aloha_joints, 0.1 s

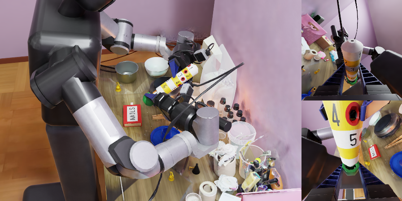R joints -39 -46 35 -85 -130 88 -120, 239 -37 249, -45 87 -20, 49 5 -87, 46. L joints -41 22 -14 -60 128 93 130, 339 -22 308, -25 -95 20, -51 31 80, 40. Camera 104 -983 1110, 11 73 -67, 99 -14 0
[-0.711, 0.389, -0.238, -1.039, 2.230, 1.631, 2.267, 0.39, -0.679, -0.802, 0.604, -1.484, -2.268, 1.537, -2.094, 0.44]

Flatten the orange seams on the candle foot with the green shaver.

[-0.711, 0.389, -0.238, -1.039, 2.230, 1.631, 2.267, 0.00, -0.697, -0.796, 0.603, -1.465, -2.271, 1.544, -2.093, 0.00]
